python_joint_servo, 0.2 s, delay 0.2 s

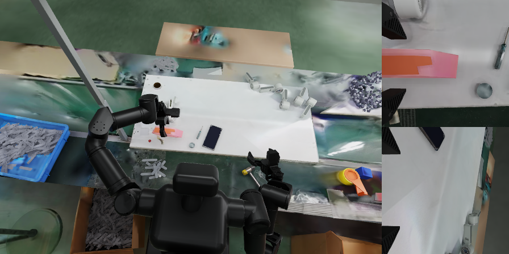R joints 27 -11 -35 -156 -4 68 42, 382 -353 123, 81 18 -56, 25 -97 5, 108. L joints 69 137 58 -98 40 43 -55, 483 196 73, 0 -10 -99, -100 1 0, 81. Camera -113 2 1251, 47 3 -88, 9 -100 1
right.servo_j([0.468, -0.187, -0.615, -2.722, -0.078, 1.182, 0.734])
right.gripper.move(0.108)
left.servo_j([1.197, 2.383, 1.015, -1.714, 0.707, 0.750, -0.957])
left.gripper.move(0.081)

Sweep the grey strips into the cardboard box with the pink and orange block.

left.servo_j([1.273, 2.395, 1.017, -1.687, 0.714, 0.733, -0.888])
left.gripper.move(0.078)
